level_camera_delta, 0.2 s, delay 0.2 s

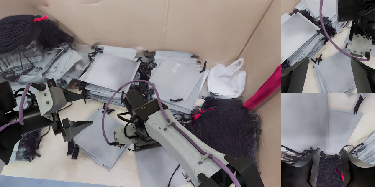R 56 647 210, 1 100 7, -20 -6 98, 40. L -161 457 230, 84 26 47, 45 16 -88, 81. Camera 705, 0 85 53, 100 0 0

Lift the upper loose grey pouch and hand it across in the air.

R501510499497497500500 L500501500499500500501
